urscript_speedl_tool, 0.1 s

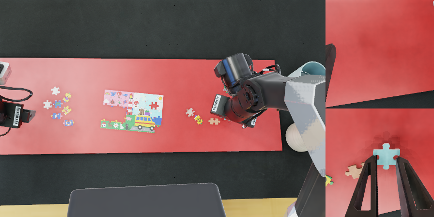R 231 821 146, 1 100 -1, 94 -1 -33, 19. L -281 769 146, 5 96 27, 99 -1 -16, 95. Camera 852, 8 98 19, 100 -8 0

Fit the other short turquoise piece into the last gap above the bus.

speedl(in_tool([-0.078, -0.242, -0.006, 0.07, 0.01, 1.79]), a=5) # right
rq_move(211) # right
speedl(in_tool([0.000, 0.000, 0.000, 0.00, 0.00, 0.00]), a=5) # left
rq_move(0) # left
